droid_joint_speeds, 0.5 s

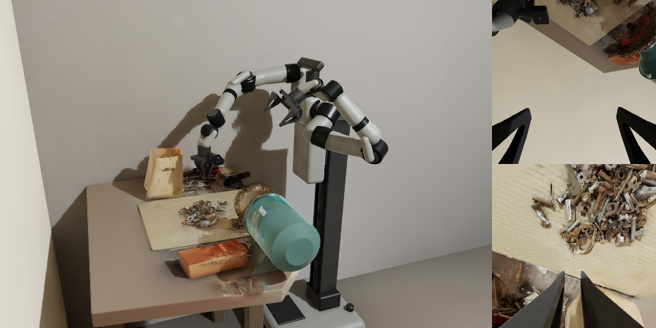R joints -87 4 -92 -63 23 24 -60, 496 40 132, 1 3 -100, 93 37 2, 17. L joints 43 70 126 -141 29 -37 -88, 279 255 419, 79 -1 -61, -32 84 -44, 89. Camera 918 1698 806, -32 -88 -34, -94 34 0

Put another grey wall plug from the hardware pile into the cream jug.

[0.24, -0.24, -0.06, 0.15, -0.08, 0.09, 0.06, 0.82, 0.00, 0.00, 0.00, 0.00, 0.00, 0.00, 0.00, 0.01]
